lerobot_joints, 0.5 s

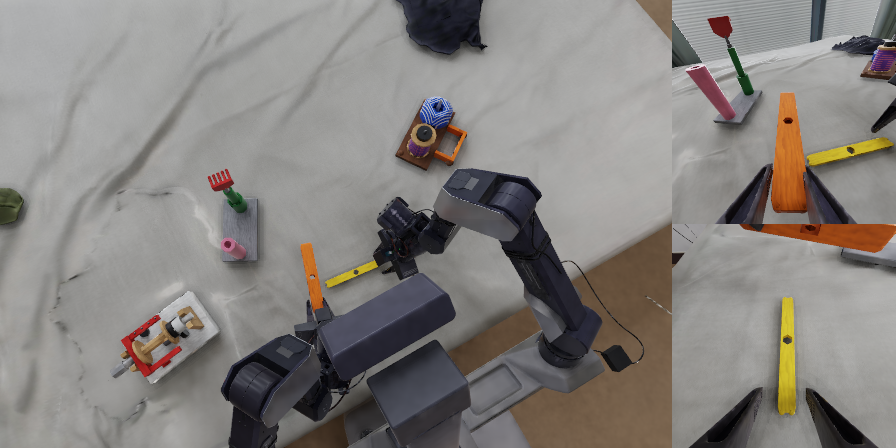R joints 24 121 -45 -21 12 -63, 288 -135 20, 5 43 -90, 99 -10 0, 43. L joints -57 129 -29 -78 45 -3, 274 45 87, 73 -17 -66, -30 -95 -10, 26. Camera 222 29 1070, 19 -11 -98, -50 -87 0
{"right_j1.pos": 23.9, "right_j2.pos": 120.8, "right_j3.pos": -45.0, "right_j4.pos": -20.5, "right_j5.pos": 12.4, "right_j6.pos": -63.3, "right_grip.pos": 45, "left_j1.pos": -57.3, "left_j2.pos": 129.5, "left_j3.pos": -29.4, "left_j4.pos": -77.7, "left_j5.pos": 45.3, "left_j6.pos": -3.0, "left_grip.pos": 27}

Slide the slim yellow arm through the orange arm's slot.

{"right_j1.pos": 24.5, "right_j2.pos": 124.0, "right_j3.pos": -45.8, "right_j4.pos": -23.2, "right_j5.pos": 12.0, "right_j6.pos": -62.5, "right_grip.pos": 45, "left_j1.pos": -57.3, "left_j2.pos": 129.5, "left_j3.pos": -29.4, "left_j4.pos": -77.7, "left_j5.pos": 45.3, "left_j6.pos": -3.0, "left_grip.pos": 0}
